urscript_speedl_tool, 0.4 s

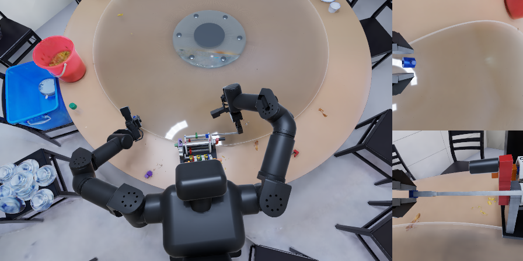R 229 1079 376, 31 68 -66, -6 71 70, 12. L -417 1181 497, -25 71 66, 94 -1 35, 30. Camera 1258, -2 94 33, 100 2 0

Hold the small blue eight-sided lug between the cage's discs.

speedl(in_tool([0.000, 0.000, 0.000, 0.00, 0.00, 0.00]), a=5) # right
rq_move(255) # right
speedl(in_tool([0.001, -0.001, 0.022, -0.02, 0.00, 0.03]), a=5) # left
rq_move(185) # left
